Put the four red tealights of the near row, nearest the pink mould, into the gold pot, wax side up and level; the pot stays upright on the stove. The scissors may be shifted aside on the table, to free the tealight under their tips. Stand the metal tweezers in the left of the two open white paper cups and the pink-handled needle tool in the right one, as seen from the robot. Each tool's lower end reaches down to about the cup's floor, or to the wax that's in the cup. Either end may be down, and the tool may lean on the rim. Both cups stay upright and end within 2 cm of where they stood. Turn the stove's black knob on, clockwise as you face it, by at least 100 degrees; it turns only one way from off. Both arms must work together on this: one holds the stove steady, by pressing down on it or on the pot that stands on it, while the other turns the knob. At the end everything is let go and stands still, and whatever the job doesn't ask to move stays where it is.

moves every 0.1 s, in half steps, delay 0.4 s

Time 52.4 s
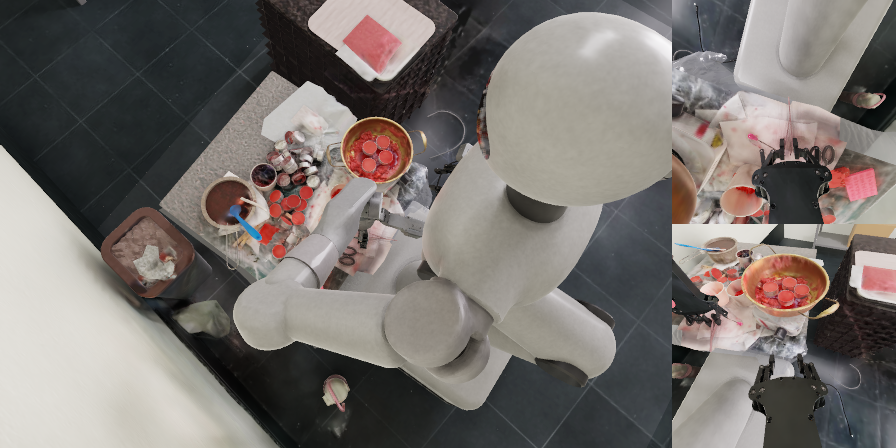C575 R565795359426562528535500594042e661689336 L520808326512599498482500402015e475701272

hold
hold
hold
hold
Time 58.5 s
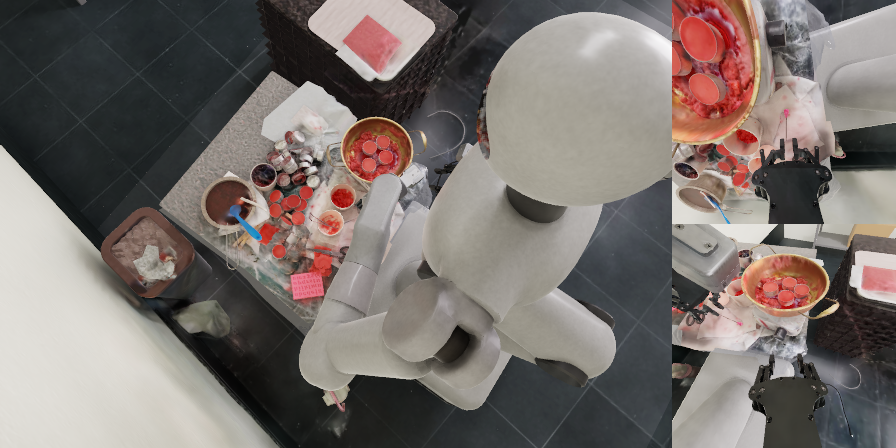C575 R565795359426562528535500594042e661689336 L519799335494599509568511427014e497723256

L500532500
L499524502
L500520500
L500514500498500499495
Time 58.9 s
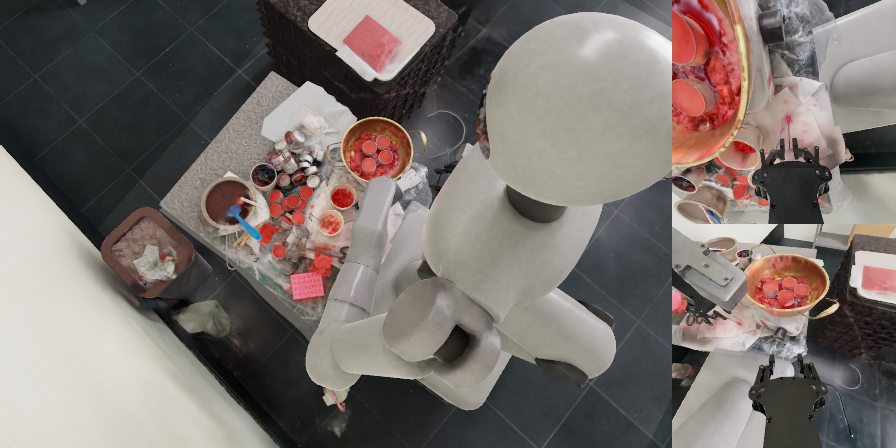C575 R565795359426562528535500594042e661689336 L518806336494599510564511424014e500725256

L500510500498500499495
L500508500498500499494
L500500500
L500500500
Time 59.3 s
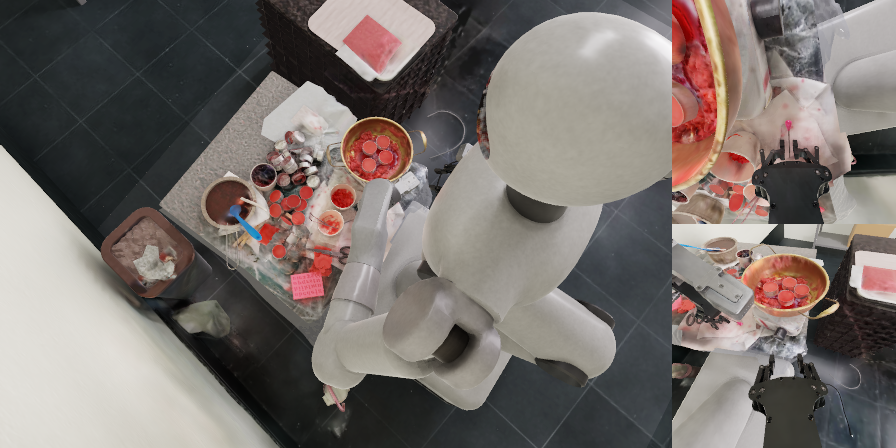C575 R565795359426562528535500594042e661689336 L518811336495599510564511424014e502726256

hold
hold
hold
L497502501500500500496
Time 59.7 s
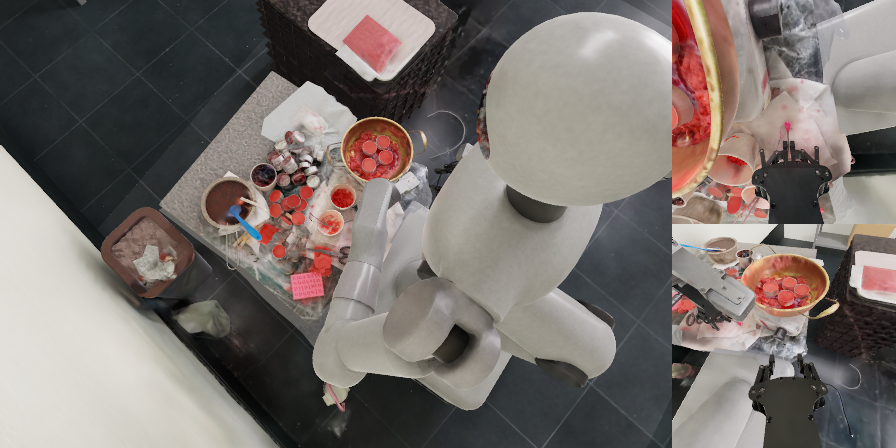C575 R565795359426562528535500594042e661689336 L518812336495599509564510424004e502726257

L497504501
hold
hold
L501494498
L501484498500500500505
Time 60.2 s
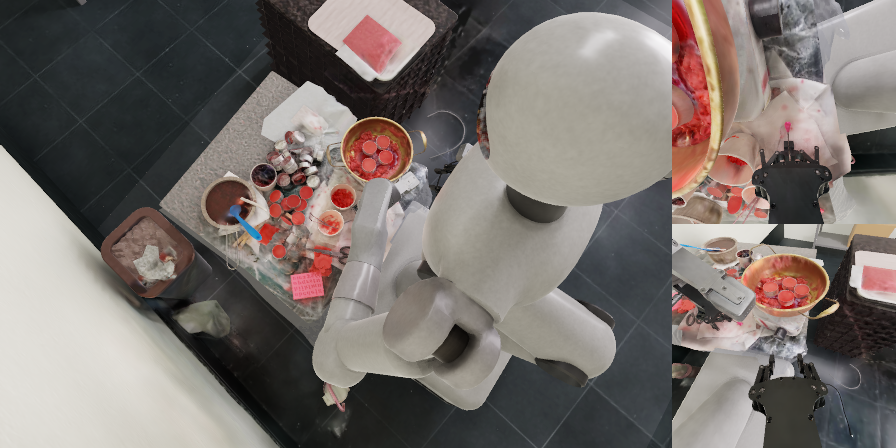C575 R565795359426562528535500594042e661689336 L518812336495599509564510424001e502726257

L502462496
L502448496
L503456499
L500470500
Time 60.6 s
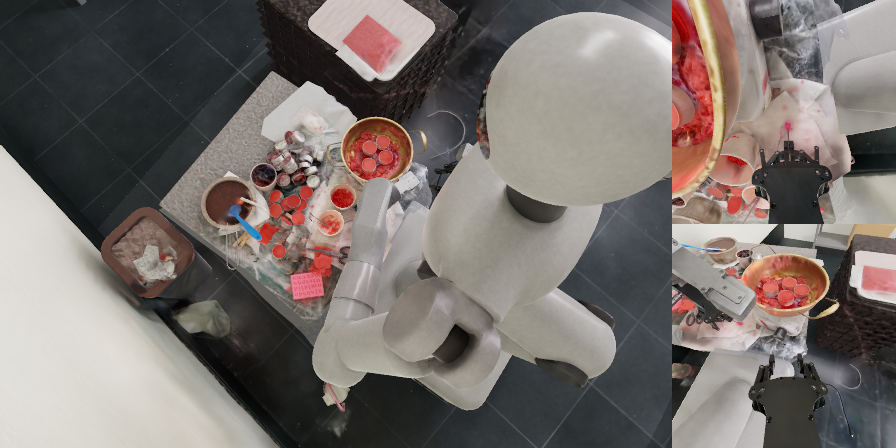C575 R565795359426562528535500594042e661689336 L519811336495599509564510424001e502726257

L498486499
L498494499
hold
hold
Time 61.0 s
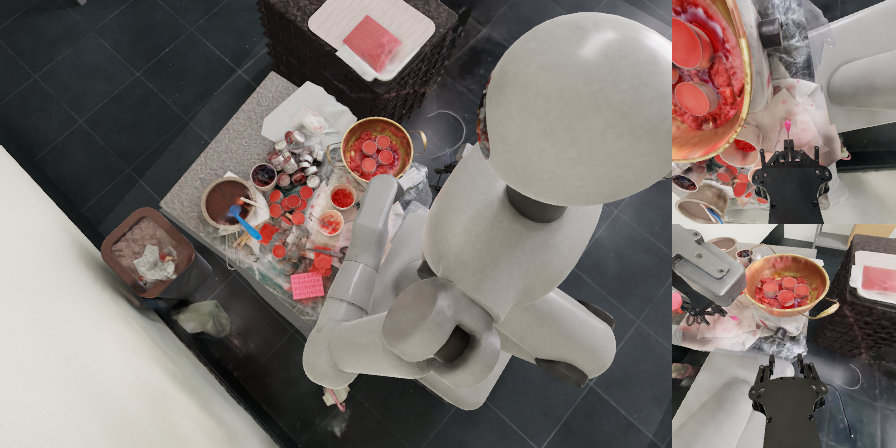C575 R565795359426562528535500594042e661689336 L519803335495599509564510424001e498724257

hold
hold
L494496498501508507500
L490492498502516512500
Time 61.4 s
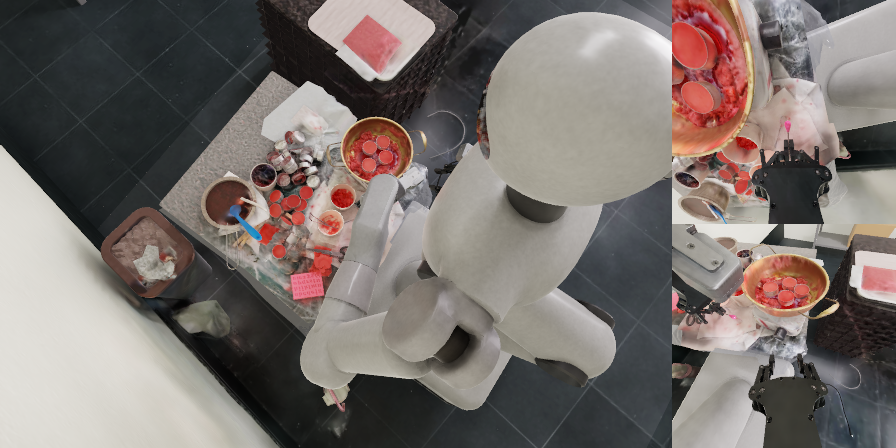C575 R565795359426562528535500594042e661689336 L519802335495599509564510424001e497723257

L483482495503532519500
L473474493505544528500
L474476495506548531500
L477478499505550530500
L477476508507550529500
L475474518510550528500
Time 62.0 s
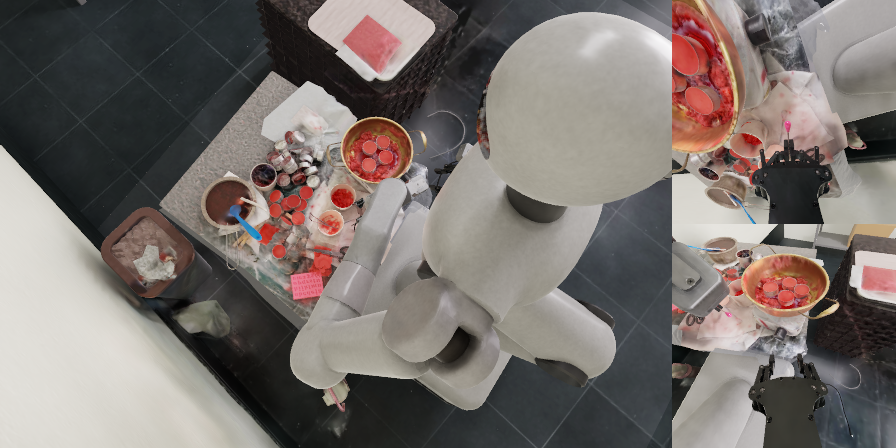C575 R565795359426562528535500594042e661689336 L517800335488599512553516417001e494721257

L476474527512550527500
L475472533512550527500
L475472537512550527500e462458512
L473472543512550527500e465458511
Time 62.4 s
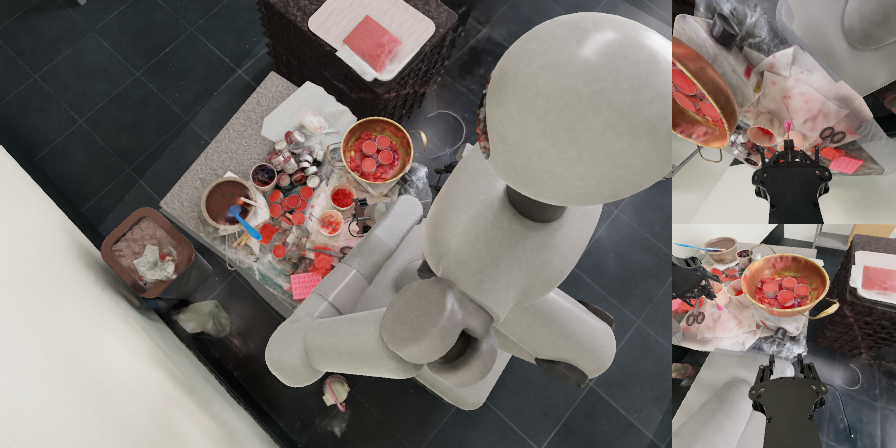C575 R565795359426562528535500594042e661689336 L512795335472593524515529405001e485715258

L473474543512550529500
L475478539512550527500
L478486532513546530500
L476492525515542532500
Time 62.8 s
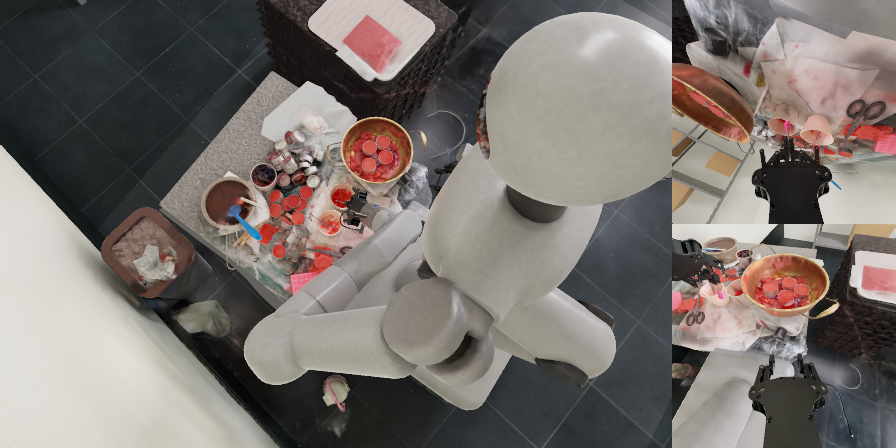C575 R565795359426562528535500594042e661689336 L507789342467583544473537411001e478708259

L485502520515538530500
L481510518518534529500
L487528510510520517500
L490544502503506508500
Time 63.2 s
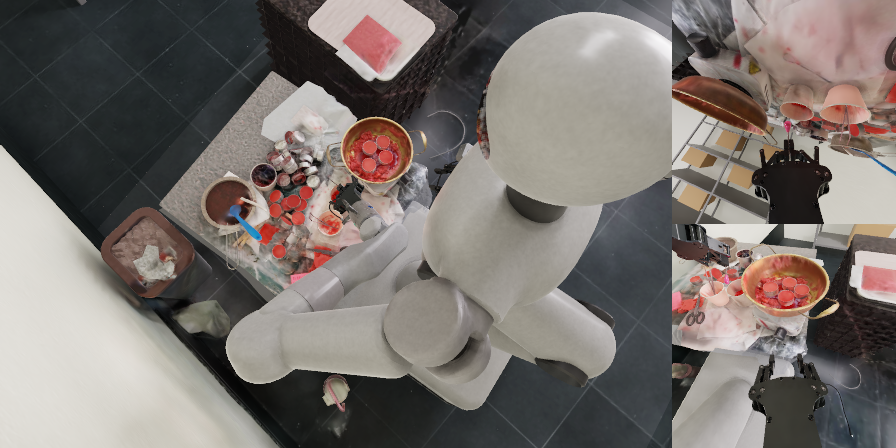C575 R565795359426562528535500594042e661689336 L502783352472569567432535435001e472700259

L503546503e522532499
L505548498e523532497
L503536499
L502526501
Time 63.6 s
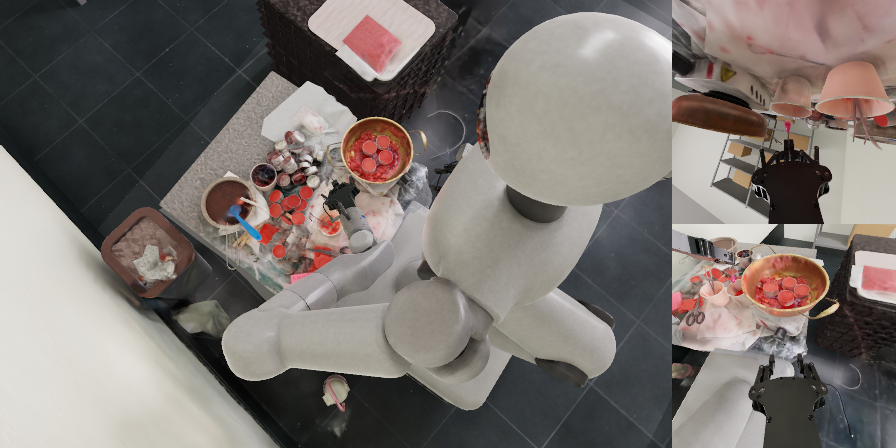C575 R565795359426562528535500594042e661689336 L499786356475557578416527454001e472699260

L502512501498500499514
L504504502498500499511
L503500503501500498507
hold
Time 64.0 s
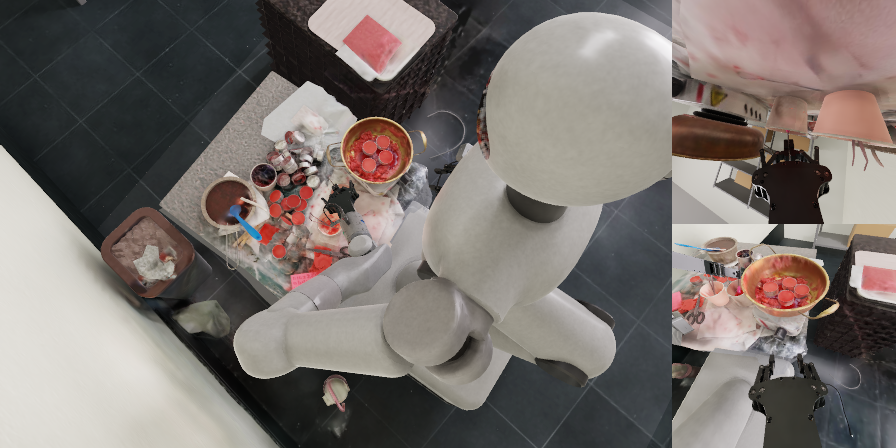C575 R565795359426562528535500594042e661689336 L499794355475557579415527454001e475704260

hold
hold
hold
hold
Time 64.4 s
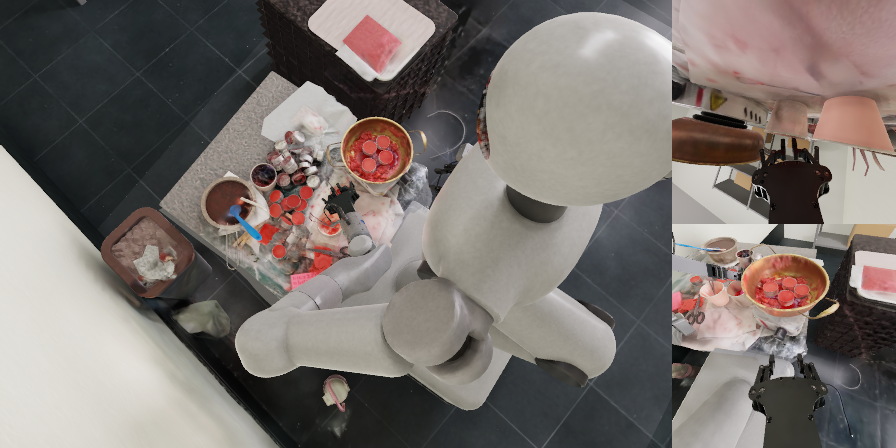C575 R565795359426562528535500594042e661689336 L499795356476557579415527454011e476705260

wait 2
L504484491
L506466481
L503458473497496497500
L501460472495490491500
L495460470488478477500
L487460469480466465500
L484456467481462464500
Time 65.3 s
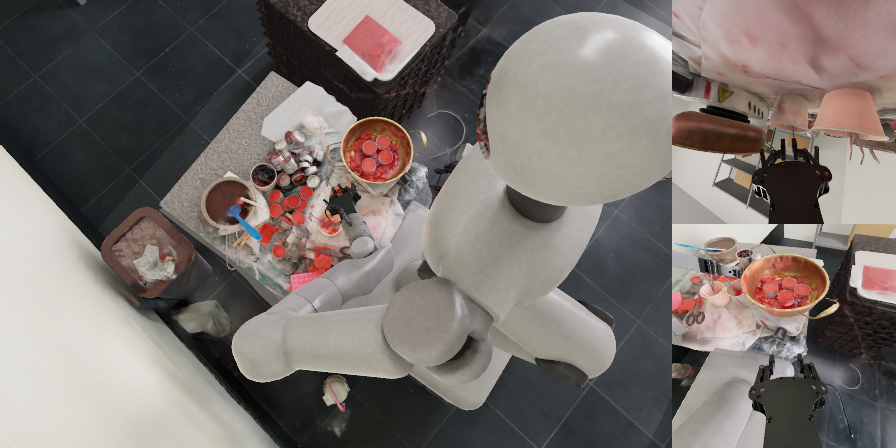C575 R565795359426562528535500594042e661689336 L500791353475557578416528453011e474703258

L485458463481462464500
L485466452481462464513
L483468447481462464514e500482444
L484474435481464464523e505482437
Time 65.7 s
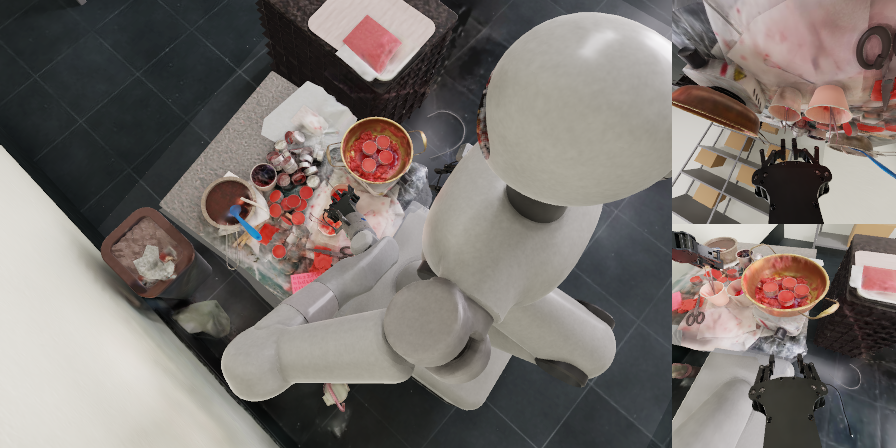C575 R565795359426562528535500594042e661689336 L499784346474571565434536434011e471698252

L486478431481462464516
L489486445485472474515
L490488467491482485508
L497494481495492491500
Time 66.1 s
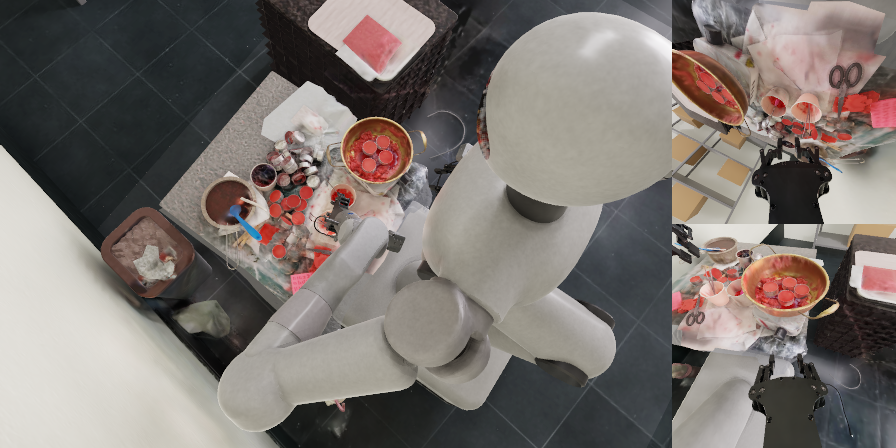C575 R565795359426562528535500594042e661689336 L496779334481587545467538414026e470693243

L497496497
hold
hold
hold
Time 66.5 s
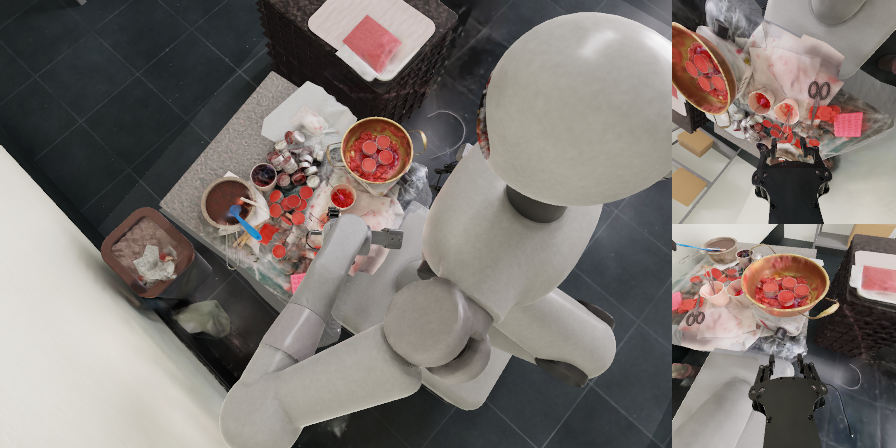C575 R565795359426562528535500594042e661689336 L495776325489593534489533406043e470690235

hold
hold
hold
hold
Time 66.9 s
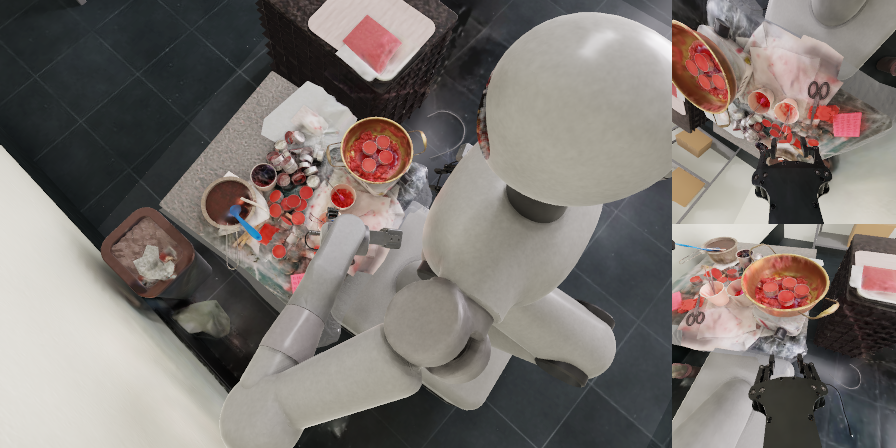C575 R565795359426562528535500594042e661689336 L495776324490594534490533406044e471689234

hold
hold
hold
hold
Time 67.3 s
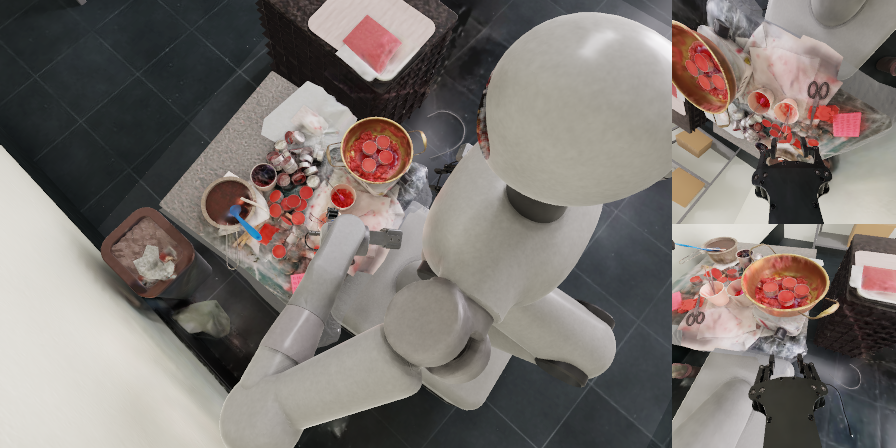C575 R565795359426562528535500594042e661689336 L495776324490594533490533406044e471689234

hold
hold
hold
hold
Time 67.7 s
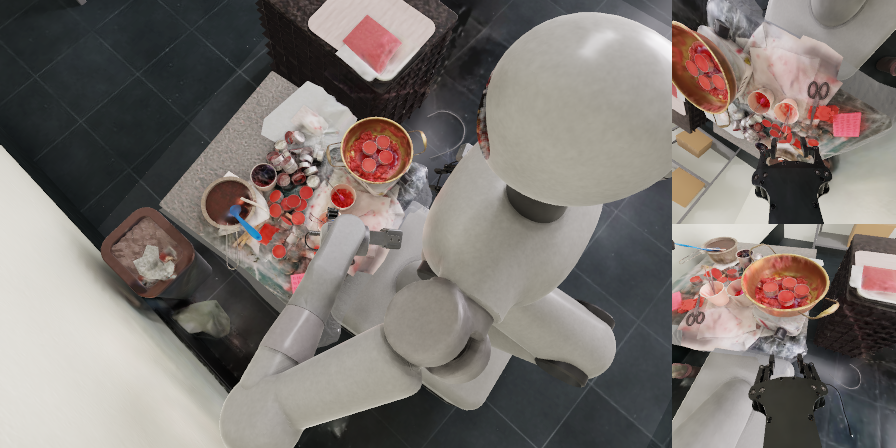C575 R565795359426562528535500594042e661689336 L495776324490594534490533406044e471689234

done
